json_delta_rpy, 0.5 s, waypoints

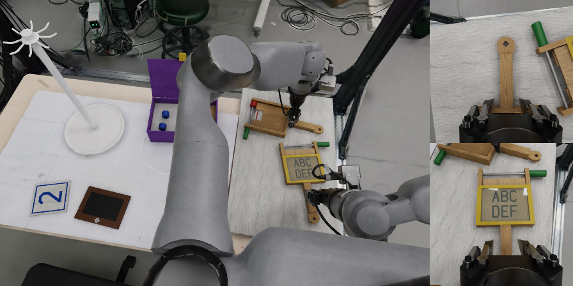R 311 -78 59, 43 9 -90, 20 -98 0, 42. L 576 -17 22, -1 -11 -99, -99 12 -1, 45. Camera 6 173 872, 46 7 -88, 15 -99 0

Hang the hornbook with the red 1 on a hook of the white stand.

{"right": {"position": {"x": -0.1, "y": 0.2, "z": 0.0}, "grip": 0.48}, "left": {"position": {"x": -1.4, "y": -1.2, "z": -4.9}, "rotation": {"roll": 0.1, "pitch": 0.0, "yaw": 0.1}, "grip": 0.00}}
